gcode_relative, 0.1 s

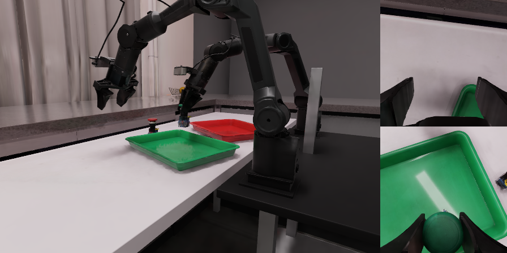R 334 141 131, 32 42 -85, 79 -61 0, 36. L 483 321 153, 52 1 -86, 7 -100 4, 71. Camera -120 795 224, 53 -82 -19, -84 -55 1

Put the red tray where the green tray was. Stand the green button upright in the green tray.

T1 G91 G1 X0.3 Y1.4 Z0.2 A-0.4 B-0.1 C0.2 S0.0
T2 G91 G1 X1.2 Y3.3 Z0.6 A0.2 B-0.2 C0.3 S71.6
